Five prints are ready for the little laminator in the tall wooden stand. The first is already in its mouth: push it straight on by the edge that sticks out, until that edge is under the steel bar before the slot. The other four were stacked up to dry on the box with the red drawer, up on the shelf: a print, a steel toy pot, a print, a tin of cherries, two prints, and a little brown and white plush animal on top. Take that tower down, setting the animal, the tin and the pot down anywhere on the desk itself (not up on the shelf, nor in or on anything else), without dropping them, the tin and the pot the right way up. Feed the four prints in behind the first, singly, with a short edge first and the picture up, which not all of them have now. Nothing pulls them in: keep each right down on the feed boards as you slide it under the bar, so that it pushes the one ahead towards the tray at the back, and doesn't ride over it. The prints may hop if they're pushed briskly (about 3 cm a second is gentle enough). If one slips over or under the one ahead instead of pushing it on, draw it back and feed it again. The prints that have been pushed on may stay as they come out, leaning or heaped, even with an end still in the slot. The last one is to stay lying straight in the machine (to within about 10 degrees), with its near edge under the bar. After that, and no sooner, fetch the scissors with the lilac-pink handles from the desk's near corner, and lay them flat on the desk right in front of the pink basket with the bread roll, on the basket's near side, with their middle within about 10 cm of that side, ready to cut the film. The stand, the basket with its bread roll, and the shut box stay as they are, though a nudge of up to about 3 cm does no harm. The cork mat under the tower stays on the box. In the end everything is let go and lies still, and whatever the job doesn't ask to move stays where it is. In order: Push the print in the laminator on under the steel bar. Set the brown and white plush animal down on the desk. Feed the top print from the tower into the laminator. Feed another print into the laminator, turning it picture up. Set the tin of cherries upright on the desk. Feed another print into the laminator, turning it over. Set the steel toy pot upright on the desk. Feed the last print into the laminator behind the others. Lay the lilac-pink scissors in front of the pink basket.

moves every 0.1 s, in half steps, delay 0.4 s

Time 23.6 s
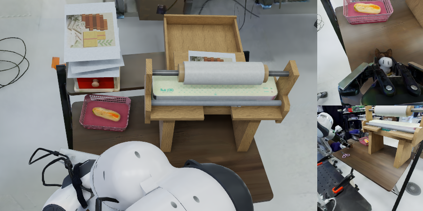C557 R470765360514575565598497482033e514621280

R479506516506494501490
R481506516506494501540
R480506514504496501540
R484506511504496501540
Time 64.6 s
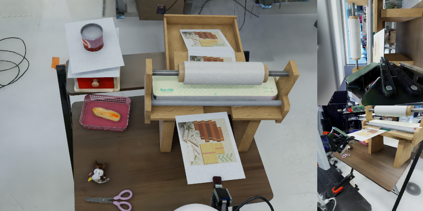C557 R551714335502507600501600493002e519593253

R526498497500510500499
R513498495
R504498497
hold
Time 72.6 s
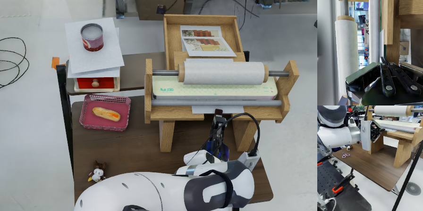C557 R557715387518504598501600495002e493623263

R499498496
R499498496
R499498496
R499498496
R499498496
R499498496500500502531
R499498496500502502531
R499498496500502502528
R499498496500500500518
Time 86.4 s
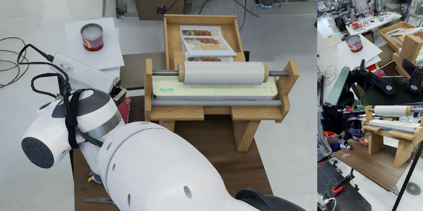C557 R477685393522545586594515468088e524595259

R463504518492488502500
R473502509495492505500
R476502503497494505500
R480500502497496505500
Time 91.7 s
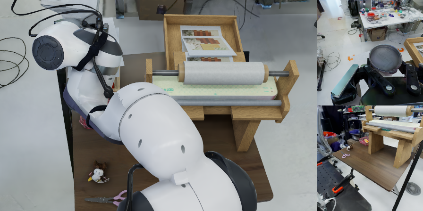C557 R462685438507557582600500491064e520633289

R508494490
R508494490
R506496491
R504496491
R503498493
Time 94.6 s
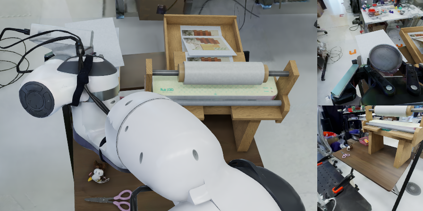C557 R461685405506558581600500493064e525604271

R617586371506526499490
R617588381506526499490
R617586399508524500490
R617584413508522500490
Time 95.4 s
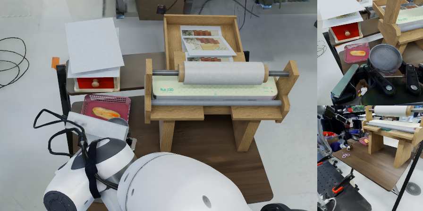C557 R488712362521560577597499474064e530590254

R650588537507512503490
R652594545507510503490
R642594549505508503490
R631594552505508503490
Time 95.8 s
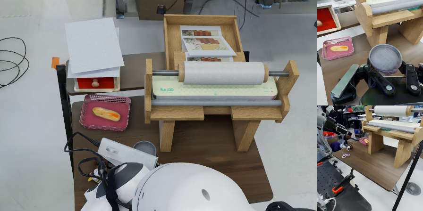C557 R508726354528559575594498466064e531591256

R608584552505506503490
R587578550505504503490
R560580547505502503490
R540584545505500503490
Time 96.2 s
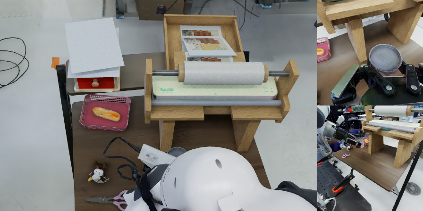C557 R532739357533558574592498460064e533596266

R518586541505500503490
R506586540507498503490
R501574536507498503490
R496562533507496503490
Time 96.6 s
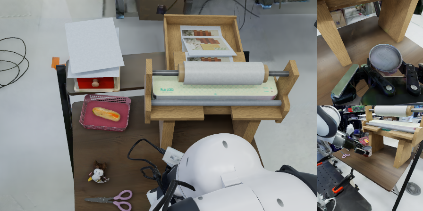C557 R546750360536559573590498457064e534604275

R496544531507496503490
R494530530509496502490
R495514527509498502490
R495506525509498502490
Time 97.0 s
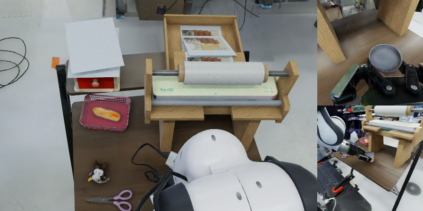C557 R548761362536559572590498456064e533612282

R497500525507498503490
R496500523507496503490
R498500521507498503524
R498500521507498503524
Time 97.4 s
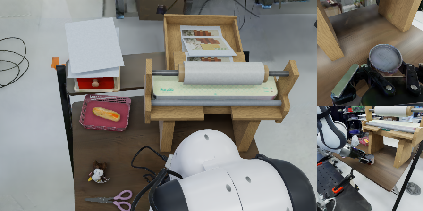C557 R548767363536559572590498456064e532617285

R500500518504498501524
R500502512504498501517
R502502508502498500508
hold
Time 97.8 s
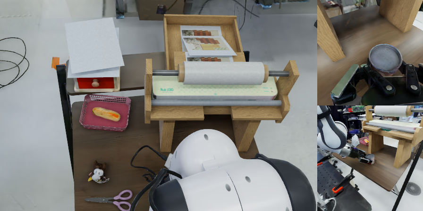C557 R548767363536559572590499457064e532617285

hold
hold
hold
hold
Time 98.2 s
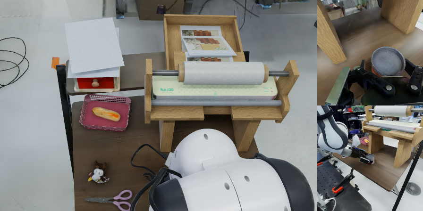C557 R547767366535557574591500458088e532618286

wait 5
R499488496
R499478496
R498450492
R495424487
R491386477
R487360468497498496500
R470350463498492488460
R457350458498486480460
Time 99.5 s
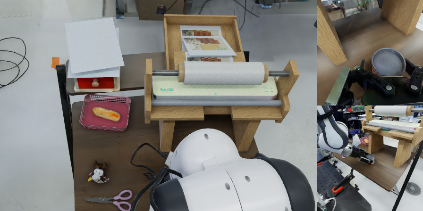C557 R547766366534557575591501458088e532618286

R428368457501474465460
R406386459505464452460
R381402465512450436465
R363414468514442426474
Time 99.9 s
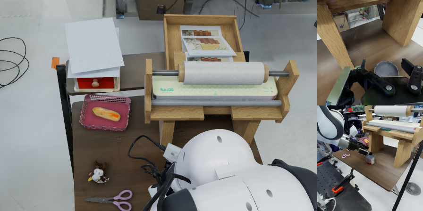C557 R545752367534555577591500460085e534607278

R349420471516436417484
R342420476517432413494
R344418482517432413500
R350418485517432413500
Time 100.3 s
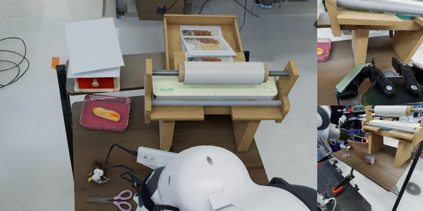C557 R529732364528543586596478480042e529597265

R367422500519440419500
R382428511519446423500
R407438543521456429500
R420446571524462434500
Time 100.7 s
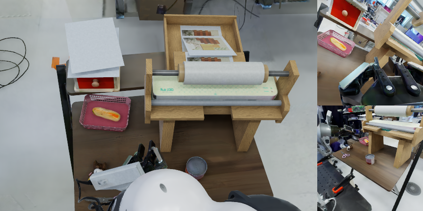C557 R503722362509526596580441509031e522596260

R440456608525472440500
R451472632526478444500
R455490645524482446500
R455502652522482447500
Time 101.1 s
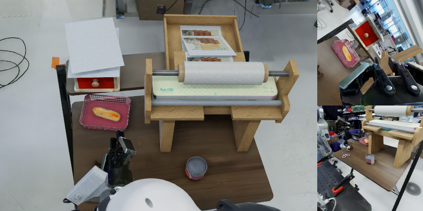C557 R484712365488516598549415520031e520595257

R458510639519486453500
R462512626516488458500e440578545
R470514596510492467500e445564529
R473514569507492474500
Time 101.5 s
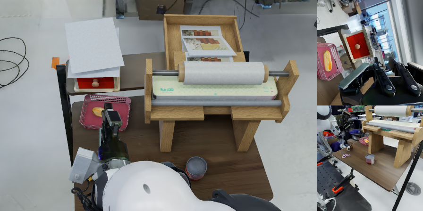C557 R477703382479505598523403510031e517599261

R475512540502494481500
R482512522499496486500
R488510513498500488500
R491508508498500490500
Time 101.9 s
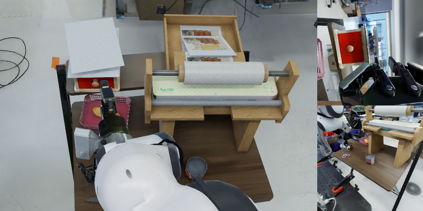C557 R473702398474500597507400502031e512608268

R493506505498500492500
R495506505498500492500
R496506503499500494500
R496504503
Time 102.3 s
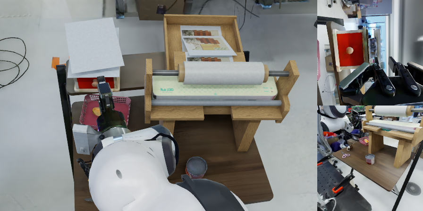C557 R471703402472499596503400500031e509611269

hold
hold
hold
hold
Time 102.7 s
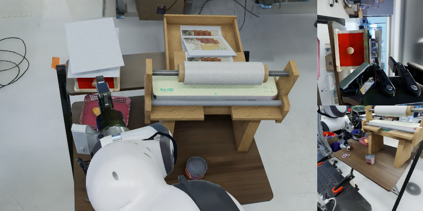C557 R471703402472500596500400501031e509611269

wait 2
R501498506
R500498512
R498496523
R498496533e482520504
R498498541e476528505
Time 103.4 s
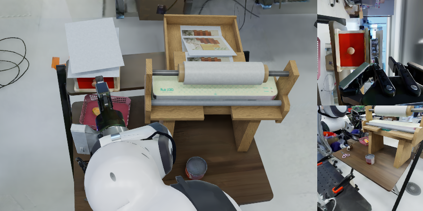C557 R470704402472501596499400501031e508612269

R494500544
R486502542
R485506540
R489506535e474534505
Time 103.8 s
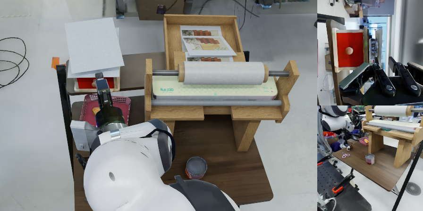C557 R471703405472501596499400500031e507613269

R492506530497500505500e472532502
R494506520
R492504512
R495504505499500506500
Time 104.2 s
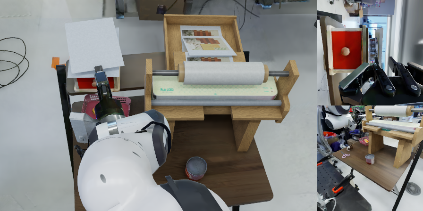C557 R469702410472501596497400500031e505616270

R499504504499500506500
R503504504499500506470
R503502504499500506470
R500502502499500504473
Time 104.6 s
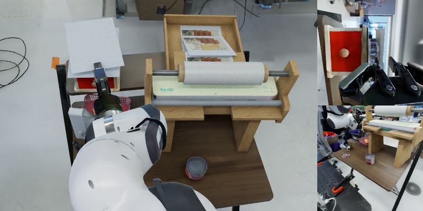C557 R468702413473501596497400501031e502619270

R500500500498500502483
R498500500500500502492e482508489
Re484508489
R498488498
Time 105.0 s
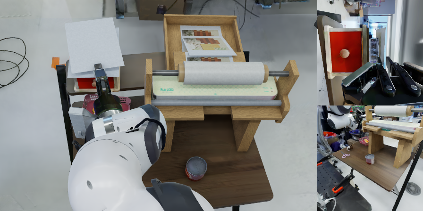C557 R469703414473501596499400501013e502620270

R497478496
R501448496
R507420495e506456466
R509416492e507452464
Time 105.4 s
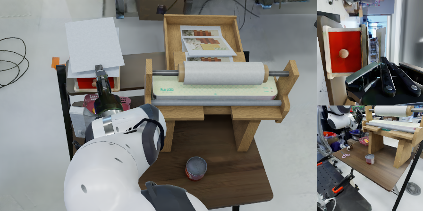C557 R469703414473501596500400501002e501620269

R508422488
R507450484
R511474484
R513492485
